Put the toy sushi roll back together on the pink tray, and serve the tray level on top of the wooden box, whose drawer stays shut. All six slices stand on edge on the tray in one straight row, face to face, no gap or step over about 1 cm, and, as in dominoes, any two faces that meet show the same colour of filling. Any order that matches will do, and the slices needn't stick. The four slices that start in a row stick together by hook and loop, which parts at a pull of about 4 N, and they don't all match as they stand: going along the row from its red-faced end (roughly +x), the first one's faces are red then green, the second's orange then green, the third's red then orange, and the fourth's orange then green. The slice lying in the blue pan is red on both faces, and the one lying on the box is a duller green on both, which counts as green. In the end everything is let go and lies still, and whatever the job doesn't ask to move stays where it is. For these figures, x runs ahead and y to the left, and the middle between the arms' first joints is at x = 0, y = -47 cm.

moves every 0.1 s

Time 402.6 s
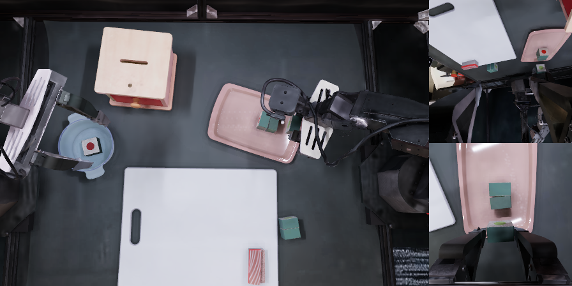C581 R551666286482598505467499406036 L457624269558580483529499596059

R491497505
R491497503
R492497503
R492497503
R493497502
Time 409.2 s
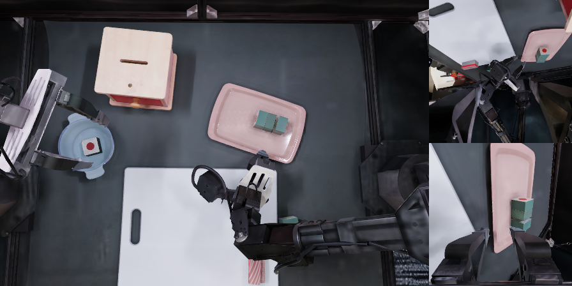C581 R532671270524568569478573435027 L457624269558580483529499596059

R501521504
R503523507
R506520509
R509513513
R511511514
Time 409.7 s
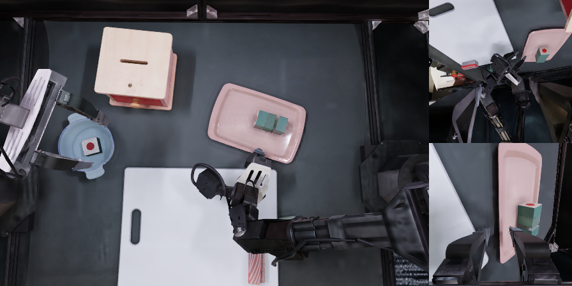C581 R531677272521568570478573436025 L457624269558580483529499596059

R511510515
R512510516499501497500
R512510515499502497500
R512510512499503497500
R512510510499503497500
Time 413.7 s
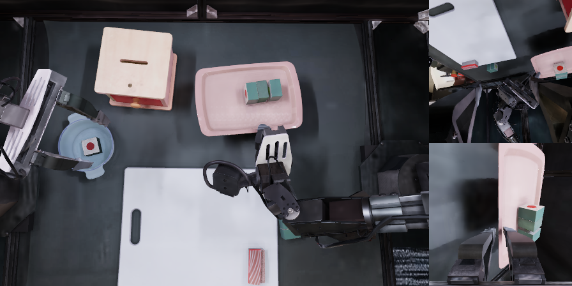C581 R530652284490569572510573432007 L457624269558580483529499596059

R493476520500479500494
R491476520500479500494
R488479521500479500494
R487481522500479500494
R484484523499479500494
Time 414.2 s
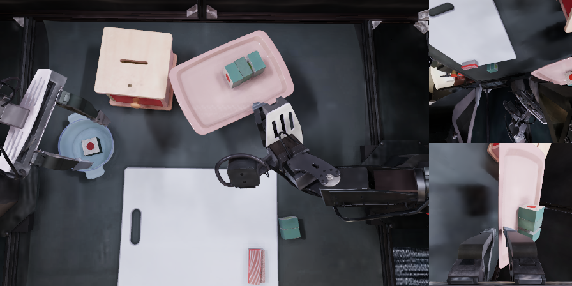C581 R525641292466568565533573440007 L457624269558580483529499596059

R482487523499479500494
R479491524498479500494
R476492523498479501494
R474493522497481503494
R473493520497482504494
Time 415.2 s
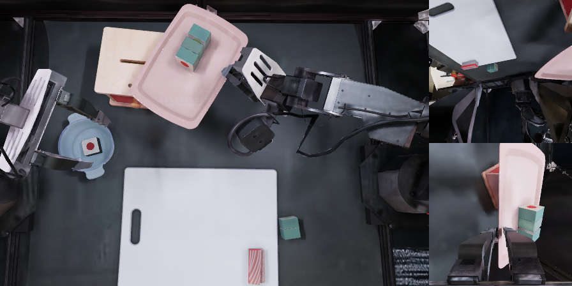C581 R509637306439570537563571469007 L457624269558580483529499596059

R480501514496492504494
R480501514496493504494 L494510501505506502489
R480501515496493504494 L488521503510511505489
R479502516496492504494 L483530504512515508493
R478502518496491504494 L481533505513516508500
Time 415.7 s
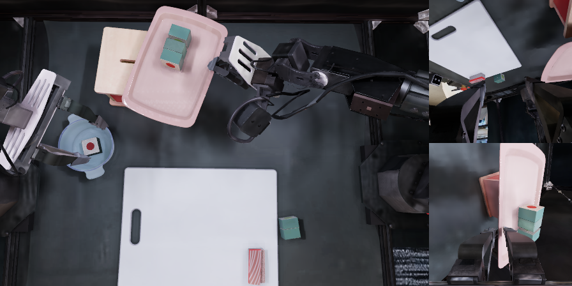C581 R503638310433570524568571481007 L454630271551584485542490590049

R475502521495488504494 L481534504512518509500
R473503523495486504494 L482533504512518509500
R471504526495484503494 L481533504511519509500
R470504526496483503494 L481533504510519510500
R470503526496482503494 L481532503509520510500
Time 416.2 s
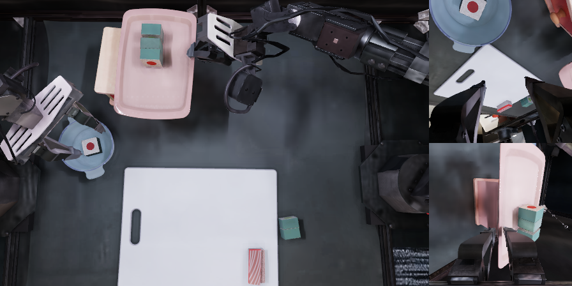C581 R492641317429571502571571500007 L446644273536593488567484572049

R470503525497482503494 L481532502508520510500
R471503526497482503494 L482531502506521510500
R471502526497481503494 L481531502506521511500
R472502525497481503494 L482530502505522511500
R473501524497482503494 L482529502504522511500
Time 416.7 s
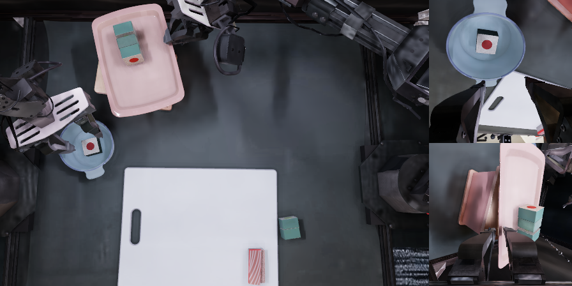C581 R480644326433570478567571521007 L439656275517598488588490547049

R482498517498489503494 L482528501503522510500
R491495510499496503494 L483526501502520510500
R495493506499500503494 L488518500501514507500
R496493504499501503494 L493510499501508504500
R496493504499502503494 L495504498500504502500
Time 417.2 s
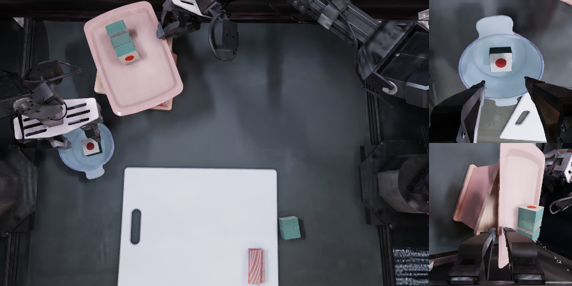C581 R478645328435570472566571526007 L435663276505599487596499528048

R496500504499502503494 L496502498
R497505504499502503494 L496502498
R499510503 L497502498
R500511501 L497501498
R501511501 L497501499
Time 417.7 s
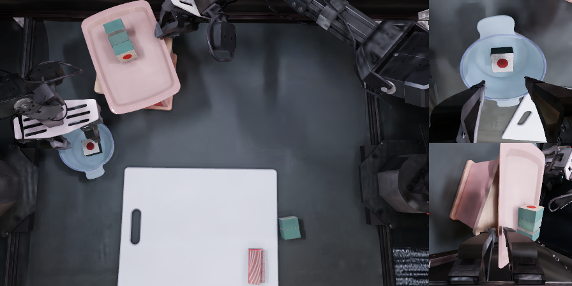C581 R476646329433569473564573526007 L434664275504599486596500526048

R502511500 L498501498
R502512500
R501512500
R501512501
R501511500
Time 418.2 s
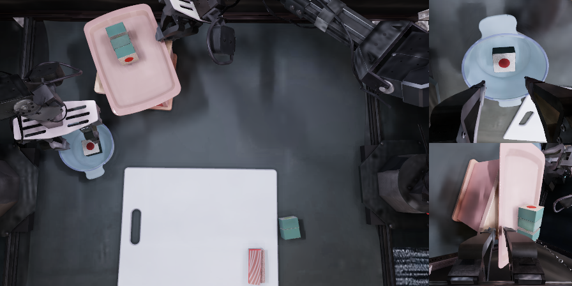C581 R477650329433569473564573526007 L434664275504599486597500526048

R502507500
R502505500
R502504501
R501503500
R501503500
R501503500
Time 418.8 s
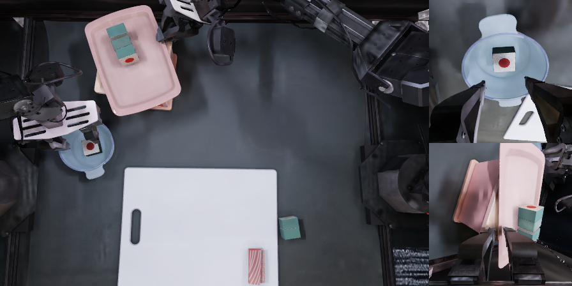C581 R477651329432568473564573525007 L434664275504599486597500526048

R501504500
R501504500
R501502500
hold
hold
R501502501
hold
hold
hold
R501502499
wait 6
R500501500500500500519
R500500500500500500519
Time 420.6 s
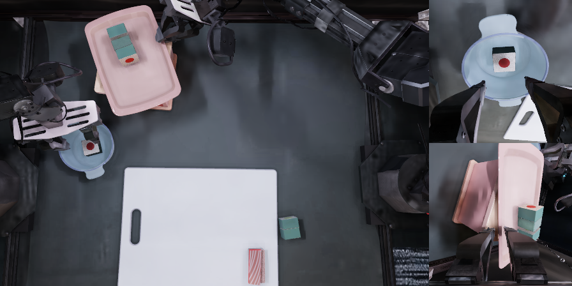C581 R476650329431567473563574524015 L434664275504599486597500526048

R500500500500500500515
R502505501
R502505501
R502505501
R502505501
R508498503
R514491506
R519485508
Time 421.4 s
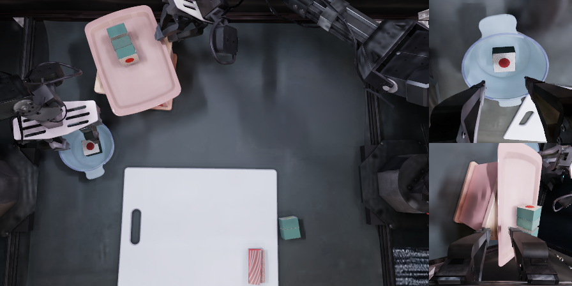C581 R479650330432568472564573524023 L434664275504599486597500526048

R521479509
R522467507
R521454502502500503500
R521450497502499503500
R520453495501499503500
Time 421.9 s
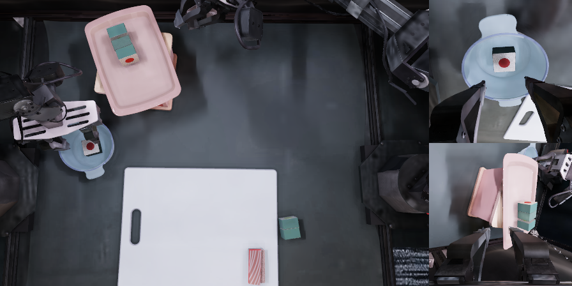C581 R489640332434569472566572523024 L434664275504599486597500526048

R517459495
R514464495
R508471496
R505475496
R505477497
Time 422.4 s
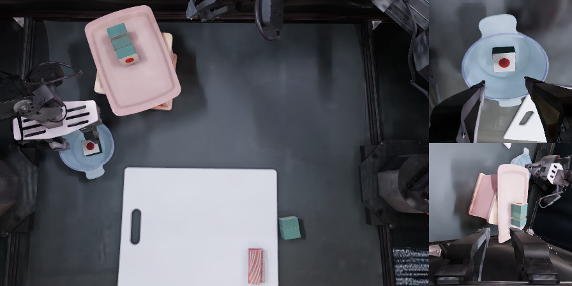C581 R495632331433569472565572524024 L434664275504599486597500526048

R505478497
R505478497
R504480498
R503480497
R503481497
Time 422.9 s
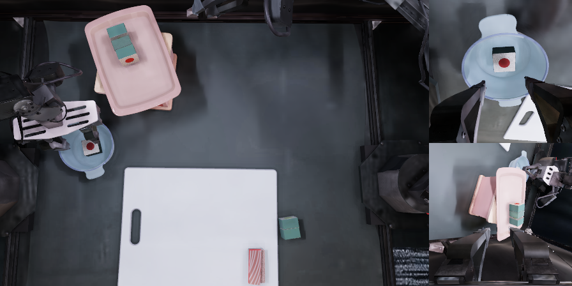C581 R498628331433569472565572524024 L434664275504599486597500526048

R503481497
R501484498
R499486498
R498488498
R498488498
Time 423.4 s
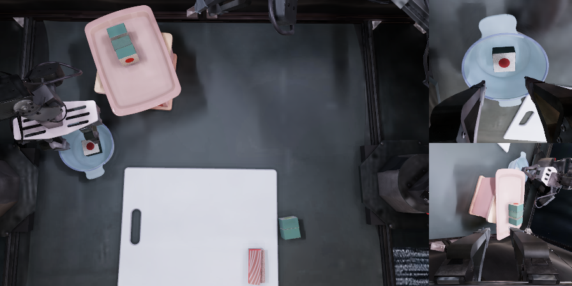C581 R499627331433569472565572524024 L434664275504599486597500526048

R498488498
R498489499
R498492499
R499494500
R498496500
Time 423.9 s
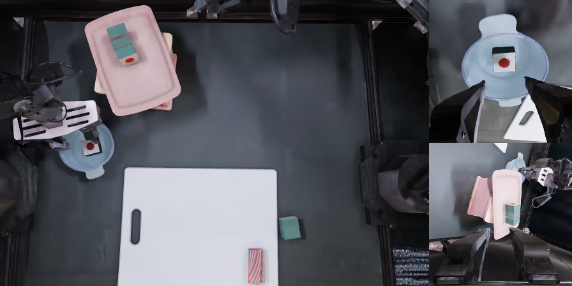C581 R499624331432568472564573523024 L434664275504599486597500526048

R498496500
R499498500
hold
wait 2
L500510500
L500519500
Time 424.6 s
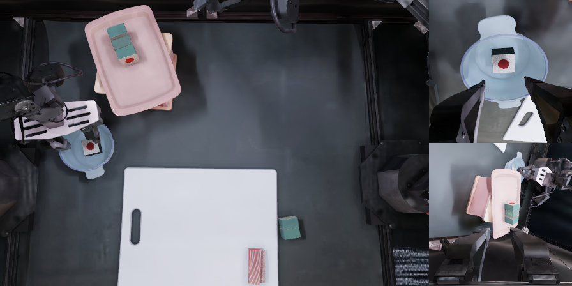C581 R499624331432568472564573523024 L434665275504599487597499526048

L499527499
L499529499
L499529499
L498528499
L498518499
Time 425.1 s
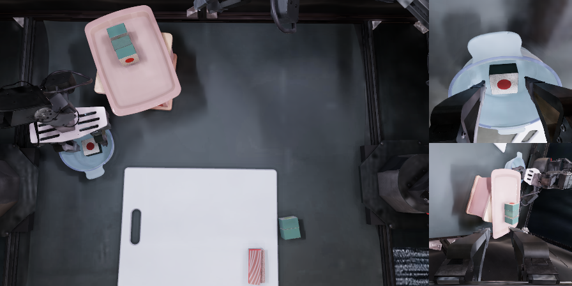C581 R499624331432568472564573523024 L434677275504599487597499525048

L498509498
L498504498
L497502499
L498502499
L498501499
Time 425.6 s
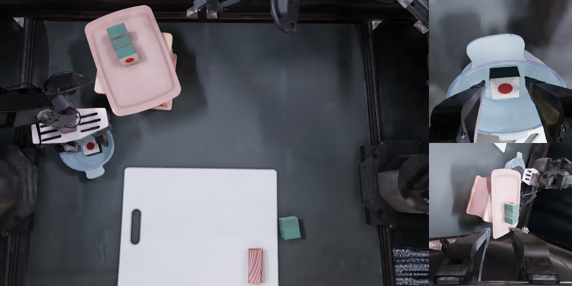C581 R499624331432568472564573523024 L434678275504599487597499525048

L498501499500500500460
L498501499500500500460
L499501500500500500465
L500500500500500500465
L500500500500500500465
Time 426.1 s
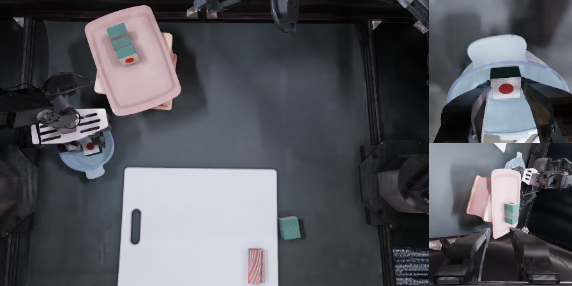C581 R499624331432568472564573523024 L434678275504599487597499525036

R505506488497500497535 L500485500
R511511477493500495535 L500470500
R516516466490500493522 L501460501
R517519461489500492505 L504458503
R518521459488500491500 L505457504
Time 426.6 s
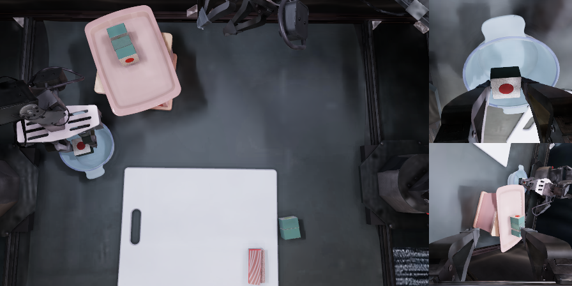C581 R504627321437570466569571516058 L433667274503599485597501525036

R512516472491500494500 L505470504
R513516473492500494500 L506476506505501500490
R516518468490500493500 L507477507509503501490
R518521462489500491500 L509474507512505501490
R513516471492500493500 L508480505509505500490
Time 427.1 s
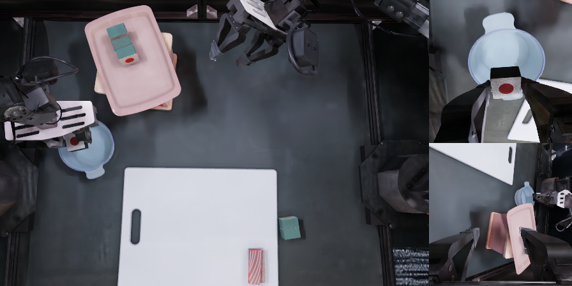C581 R510632308443571458575566508058 L433658275500600493598501522036

R514517471492500493500 L508480507510505500490
R517520468491500492500 L509477509512504500490
R519523462490499491500 L510473509515505500490
R513518472492499493500 L509479507511504500490
R513518471492499493500 L509479508511503500490
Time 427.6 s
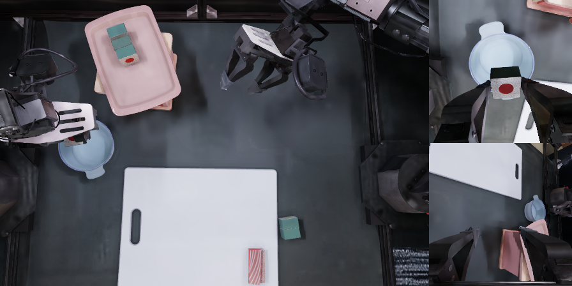C581 R515637297449571451581559502058 L435651277497600508599501516036

R517520467491499492500 L510477510513502500490
R520522461489499490500 L511473511516503500490
R514518470492499492500 L510479508512503500490
R515518470492499492500 L511479510512502500490
R518520467491498491500 L513479513514500500490
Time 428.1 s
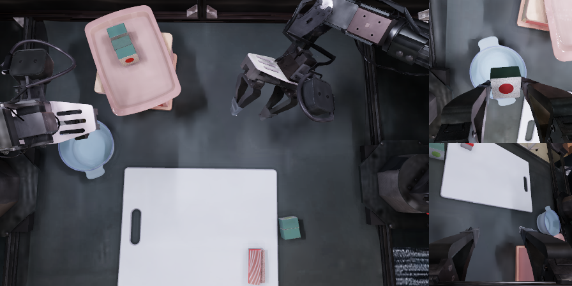C581 R521642285456570444586551497058 L437644281495597525599502513036

R520523461490498490500 L515477515516500501490
R515518470492498492500 L513482511511500500490
R516518470492498492500 L513484512511499501490
R518520467491498490500 L515486515513497502490
R521523461490497489500 L517485517515497503490
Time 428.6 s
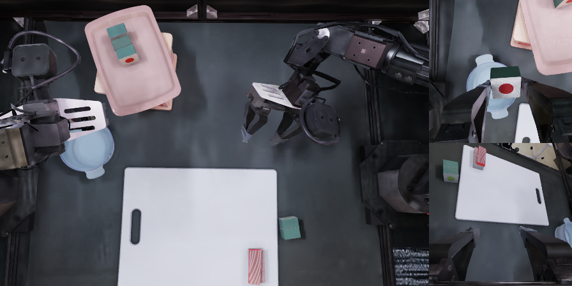C581 R528648272465569436591542495058 L441639286490591541599503515036

R516518469493497491500 L514487513512498502490
R517518470493497490500 L514489513512498502490
R520520467492497489500 L515490515513497502490
R522523461491496487500 L518490517515497503490
R518518470493496490500 L514490512511498502490
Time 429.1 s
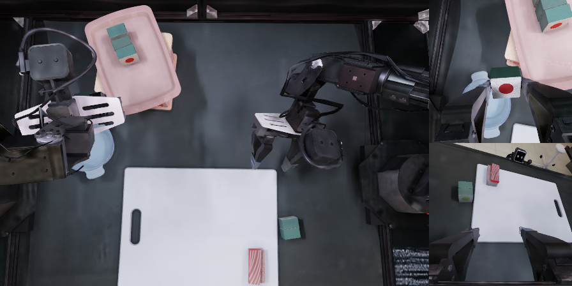C581 R533652261474567430595531495058 L445638291483583554598507520036

R518518470493495490500 L514491512511498502490
R521521466492495488500 L515492514513497502490
R524524460491494486500 L517493516515497503490
R520519469493495489500 L514492512512498501490
R520520470493494488500 L514491512513498501490
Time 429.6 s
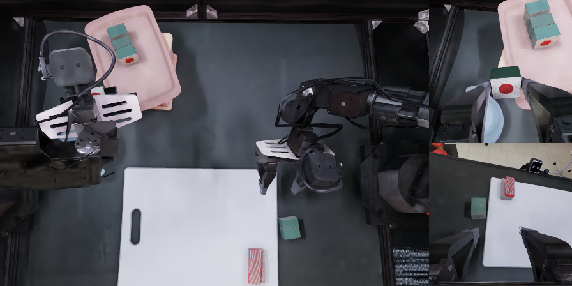C581 R539658248488564424598519501058 L449638296476571566596510525036

R522521467493493486500 L516492514514498501490
R525523461493492484500 L517493515516498502490
R526522460493491485500 L519492517519497502490
R525521465494491486500 L520492519521497502490
R520516475496494489500 L517491514517498501490
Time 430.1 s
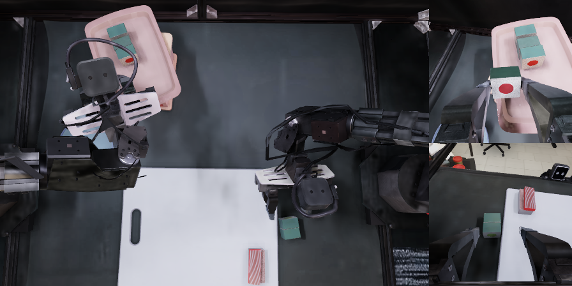C581 R545664235505560420599505510058 L455639303469553579595510531036

R515512485497496492500 L517491514516499500490
R512509493498498494500 L517491514517499500490
R511508496498499495500 L517491513516499500490
R510506497498499496500 L513490508512500499490
R511507497498499495500 L511490507510500498490
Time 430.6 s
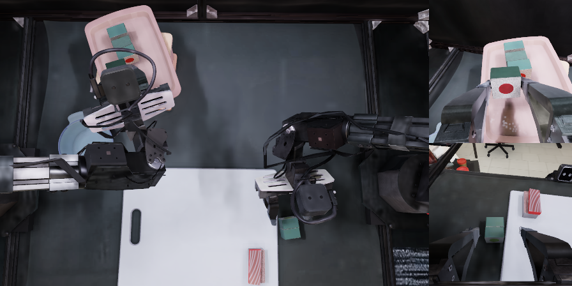C581 R547665233508559420599502512058 L459639308466537586594508534036

R510507497498499495500 L511491506510500497490
R508505497498499497500 L511490507510500497490
R505503498 L510490507510500497490
R503501499 L511490507510500497490
L510490507510499497490
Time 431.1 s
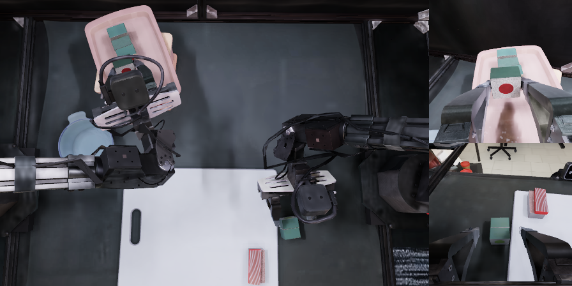C581 R549666232511557419599499513058 L462639311466527590594504534036

L508490506507499497490
L506490504505500497490
L505490503503500497490
L503490502503499497490
L503490502503499497490
